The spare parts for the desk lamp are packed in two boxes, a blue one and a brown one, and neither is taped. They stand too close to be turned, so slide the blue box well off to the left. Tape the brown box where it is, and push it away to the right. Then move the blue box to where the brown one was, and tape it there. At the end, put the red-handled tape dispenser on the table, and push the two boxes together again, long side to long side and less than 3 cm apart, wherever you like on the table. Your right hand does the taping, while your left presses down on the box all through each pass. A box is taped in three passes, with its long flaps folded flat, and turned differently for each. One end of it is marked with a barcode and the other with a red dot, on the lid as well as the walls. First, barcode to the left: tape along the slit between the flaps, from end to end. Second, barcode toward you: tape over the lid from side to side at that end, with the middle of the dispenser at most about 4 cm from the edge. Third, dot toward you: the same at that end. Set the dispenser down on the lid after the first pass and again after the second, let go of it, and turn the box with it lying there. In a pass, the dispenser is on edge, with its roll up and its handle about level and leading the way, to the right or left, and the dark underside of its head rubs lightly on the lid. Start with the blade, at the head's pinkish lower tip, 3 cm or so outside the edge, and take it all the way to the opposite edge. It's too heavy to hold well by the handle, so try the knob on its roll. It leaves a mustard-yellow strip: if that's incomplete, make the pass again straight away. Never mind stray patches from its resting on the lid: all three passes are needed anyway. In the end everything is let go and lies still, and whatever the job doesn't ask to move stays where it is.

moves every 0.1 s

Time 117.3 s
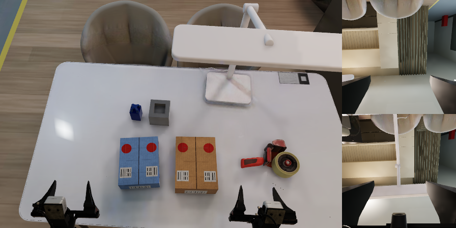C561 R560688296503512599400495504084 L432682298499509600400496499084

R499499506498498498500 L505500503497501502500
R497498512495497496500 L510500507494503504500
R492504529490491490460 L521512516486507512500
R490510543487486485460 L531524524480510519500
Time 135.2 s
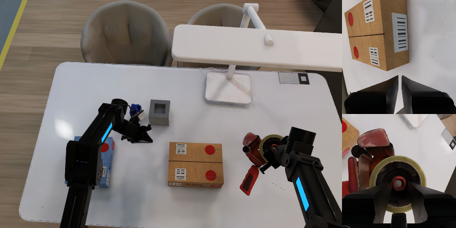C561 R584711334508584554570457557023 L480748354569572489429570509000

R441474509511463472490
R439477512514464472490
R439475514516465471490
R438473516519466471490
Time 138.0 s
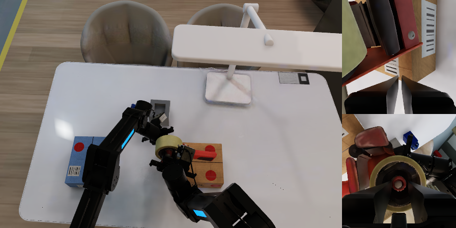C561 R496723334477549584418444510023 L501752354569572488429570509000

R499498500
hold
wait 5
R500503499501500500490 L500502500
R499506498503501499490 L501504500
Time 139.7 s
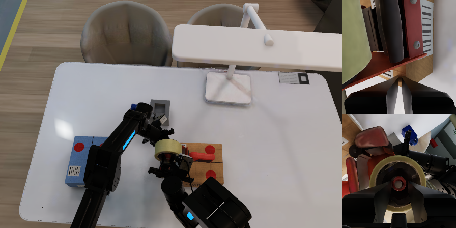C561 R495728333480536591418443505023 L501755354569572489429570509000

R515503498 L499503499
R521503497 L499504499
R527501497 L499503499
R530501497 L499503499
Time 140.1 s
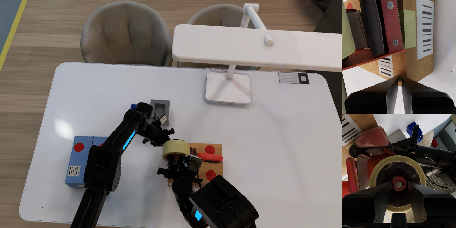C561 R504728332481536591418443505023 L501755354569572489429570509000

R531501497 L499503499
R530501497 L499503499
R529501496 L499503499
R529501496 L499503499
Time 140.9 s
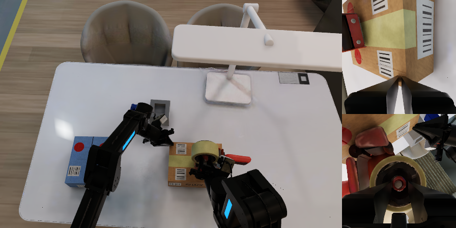C561 R530728331482537591418443507023 L501755354569571489429570509000

R527500496500497500490
R527500496500497500490
R527500495500496498490
R527499495500496496490
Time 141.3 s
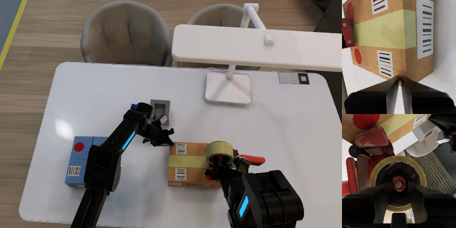C561 R543728331484538591417445508023 L501755354569571489429570509000

R526498495500495495490
R525499495499495495490
R523498495499495497490
R522497495499495498490
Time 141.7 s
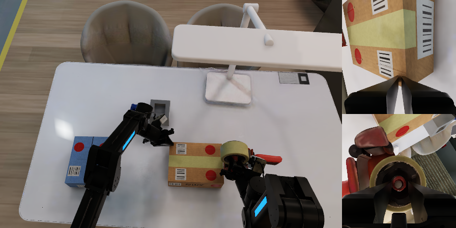C561 R556727331486539591414450508023 L501755354569571489429570509000

R515488495500495499490
R507482496500494500490
R500482498500494501490
R494490497499494502490 L500495500
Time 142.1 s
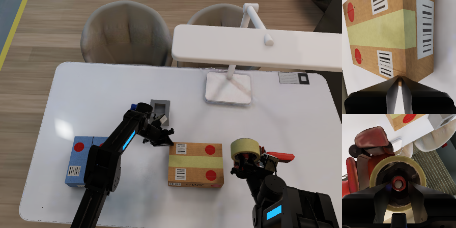C561 R563720330487538591412452508023 L501755354569571489429570509000

R493495497498495502490 L500490500
R493496498499495502490 L499487500
R493496499500495502490 L500485501
R493496500501495502490 L502482502
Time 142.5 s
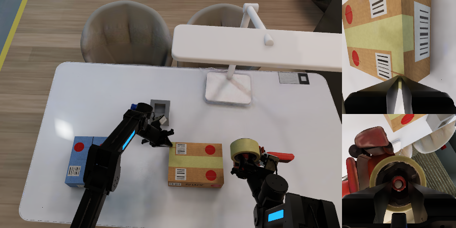C561 R562719330486540591413452507023 L500755353566574488427567508000

R494495500501496502490 L504480504501500497500
R494494500501496502490 L505477505502501496500
R494494500501496502490 L507474506502501495500
R493496500501496502490 L508475507503500494500
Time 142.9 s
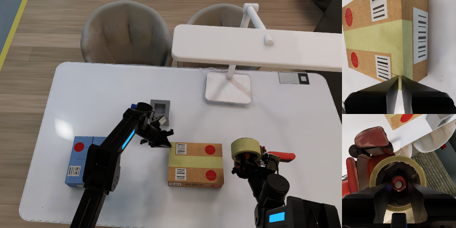C561 R563718330486540591413452507023 L499754352564575486425566507000

R493497501500496502490 L508477507503500494500
R493498501500496502490 L508480507503500494500
R493498501501496502490 L508482507502500494500
R493498500501496502490 L508482507502500494500
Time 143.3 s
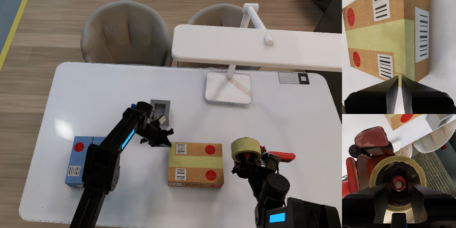C561 R563718330486540590413452508023 L499753352565575487425566508000

R493498500501496502490 L508482507502500494500
R494498500501497501490 L506486504501500495500
R497499501 L504489504501500496500
L502493503
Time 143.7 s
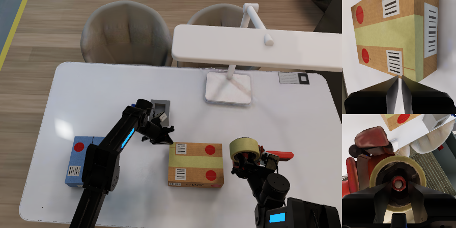C561 R562717330483539590413451505023 L501749353568572488428569509000

L501498501
hold
hold
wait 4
R497491499499499500490 L499496503504503500500
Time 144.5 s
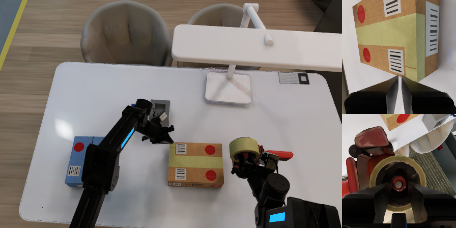C561 R561717330483539590413451505023 L501749354569572488429570509000

R495482499498498499490 L498492506508505501500
R488481498491494492490 L495495512523514503500
R481486496484490485490 L493500517535521505500
R476501491476485478490 L492507522545527508500
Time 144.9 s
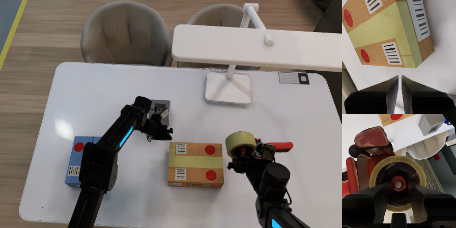C561 R556708331479549585407462499023 L499747358565576498431560541000

R477514487471483475490 L493512524549530510500
R478519484470480473490 L495513525548531512500
R478517483471478472490 L495512525546530513500
R479514485473475473490 L495510522534522510500
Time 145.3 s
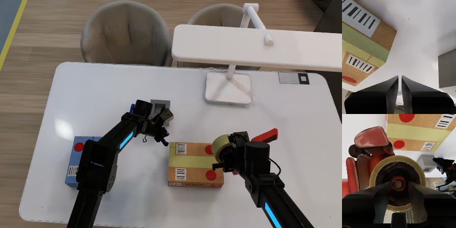C561 R545711328481578559403491479023 L496752366556580519449515585000

R480514484474474474490 L496508519522514507500
R483514483474473474490 L498505511511507504500
R484513481474472474490 L497506504504503503500
R486511480475471474490 L498505502
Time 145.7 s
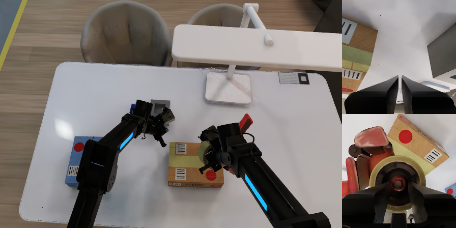C561 R535714327490594531417509445023 L495753369555580525457501590000

R488510479475470475490 L499505501
R490509478475469475490 L498505500
R493508478474469475490 L498505499
R496508477473469475490 L499503499
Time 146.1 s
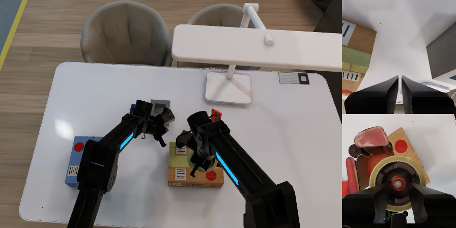C561 R527717325504599511445512417023 L495753369554580526457500590000

R499508476473468474490 L499502500
R503512475476472476490 L500502500
R505514476478476479490
R509522480484486484490
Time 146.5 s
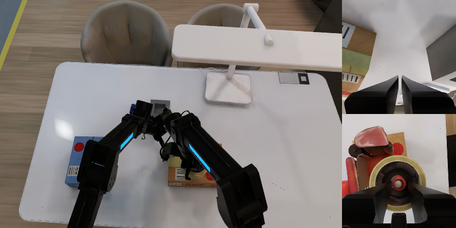C561 R520724323523597496483500401023 L495754369554580525457500590000

R513528481489494487490
R516524483492498489490
R517518484493499490490
R517507484493500491490
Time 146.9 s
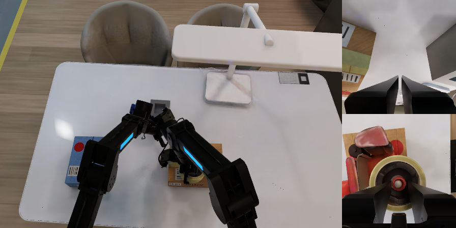C561 R519734323525597495486498401023 L495754369554580526457500590000

R517500483493500491490
R518496482493500490490
R518496482493500490490
R518495482493500490490
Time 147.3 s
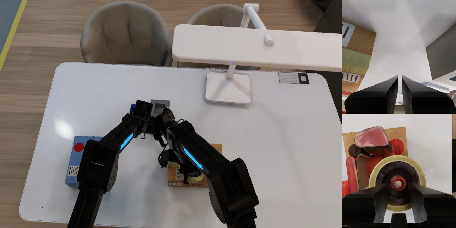C561 R520735323526597495486498401023 L495754370554580526457500590000

R518495482493500490490
R515499483493500492490
R511503487494500495490
R507511491496500497490
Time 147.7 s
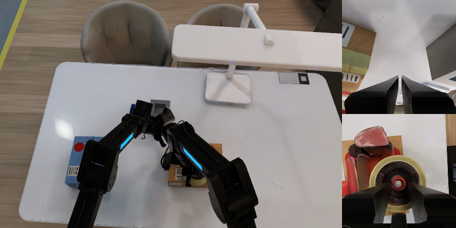C561 R523735320531595492486496401023 L495754370554580526457500590000

R506518492496500497490
R505516492496500497490
R506511493496500497490
R506504493497500497490
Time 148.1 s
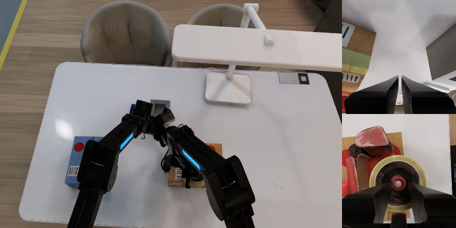C561 R523740320531595492486496401023 L495754370554580526457500590000

R506502493497500497490
R506500493497500497524
R506500493496500498524
R505501492496500498519
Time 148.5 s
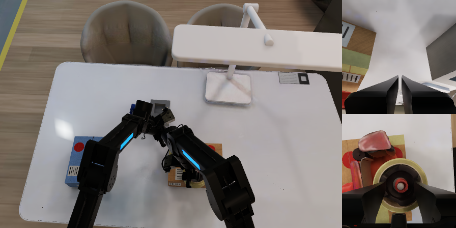C561 R524740321533594493486498401044 L495754370554580526457500590000

R502502490495501500500
R501502491496500500500
R500502493497500501500
R499502495
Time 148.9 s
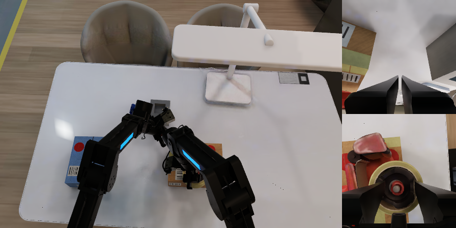C561 R524741319534594490486495401046 L495754370554580526457500590000

R499487498
R500472499
R500476501
R499490500
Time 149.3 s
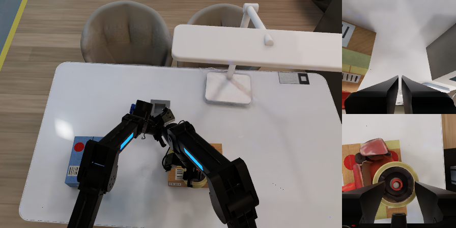C561 R524733319533594490486495401046 L495754369554580525457500590000

hold
hold
hold
R504496498498503502500 L511500501
R508492497498506503500 L522500501
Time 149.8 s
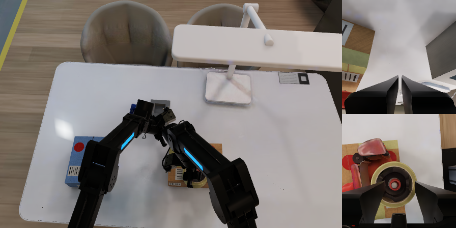C561 R525733318532594488485493401046 L497754370554580526458499591000

R519494494495520511460 L528500500
R529497493493532518460 L525500500
R537506490491541524469 L511501501
R536512488491544526488
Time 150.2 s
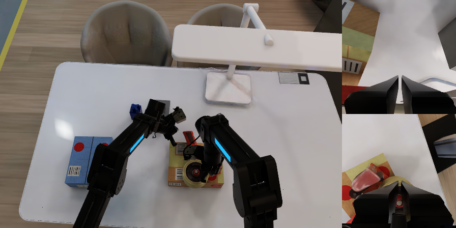C561 R537734315501595470449475418000 L506754370554580525458500591000

R530519487493545528500 L497501501
R527521488494545528500 L498500501
R525523489495545528500 L498500501
R523525489496545529500
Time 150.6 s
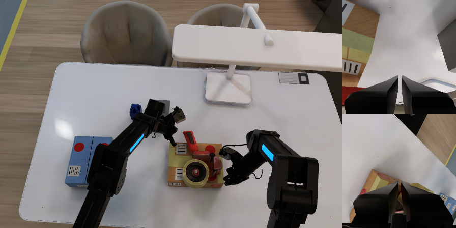C561 R549742309450583475425445463000 L505754371554580525458500591000

R516528489496544530500
R509527490497543531500
R493524497499537527500
R480522501501532524500
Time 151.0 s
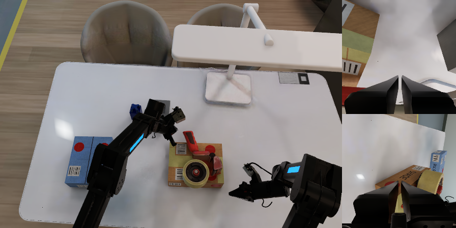C561 R551752304419558506442418506000 L505754371554580525458500591000

R478515508502519514500
R485510511502510507500
R493504510503504502500
R497501504
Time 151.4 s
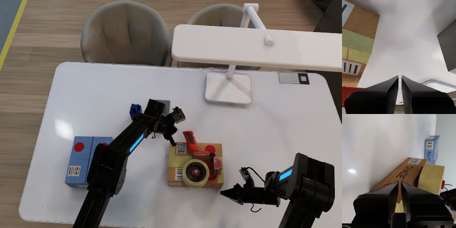C561 R545756306415550517451414512000 L505754370554580525458500591000

hold
hold
hold
R494505505 L505507499
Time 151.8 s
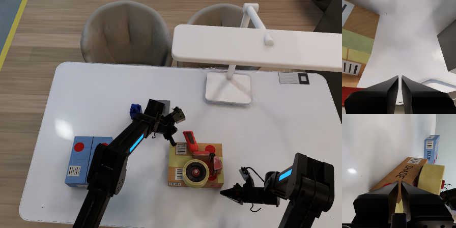C561 R545756306415550518451413512000 L505754371554580526457500590000

R488510509 L511514499
R485512511 L515520497
R484512512 L516521495
R492507514 L510511492
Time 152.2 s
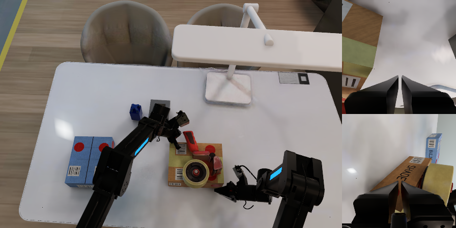C561 R539760310415550517451413512000 L509761369554581525458500591000

R498503514 L504503488
R507500517 L494498484
R512501518 L488495481
R516501519 L482499475
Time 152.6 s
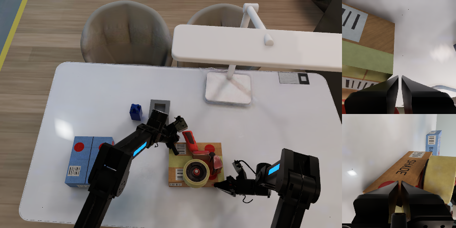C561 R541761315414549516453413514000 L506760363554580527457498590000

R521501524 L478502470
R521500529503500498500 L480505462
R519501531 L483507454497501501500
R515501536 L488509448495502501500
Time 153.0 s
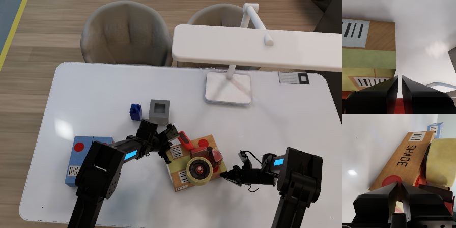C561 R548761326415549517452413514000 L498757354554578533455494589000

R512501539 L493512444494502501500
R506500540 L498514442493503501500
R500499540 L503515440491503501500
R491499539 L509514441490504500500
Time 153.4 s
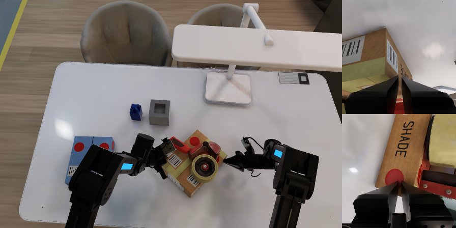C561 R551761341416551519450414513000 L495759339551579533453494588000

R485499536 L515509446492505499500
R482499530 L520502456495505497500
R481499526 L522497467498504496500
R481500520 L522495475499503496500
